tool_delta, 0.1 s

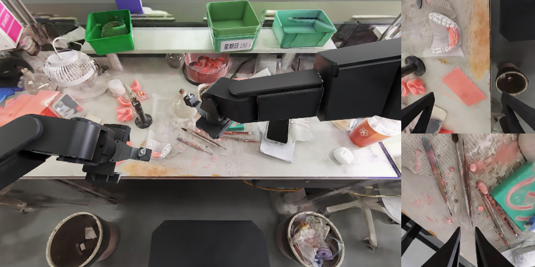R 36 464 271, -1 100 2, 63 -2 78, 18. L -214 431 186, 1 97 25, -13 25 -96, 85. Base. Camera 538, -1 86 51, 100 2 0

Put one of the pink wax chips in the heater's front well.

R482476507501499498501 L500500500500500500501 B500500500
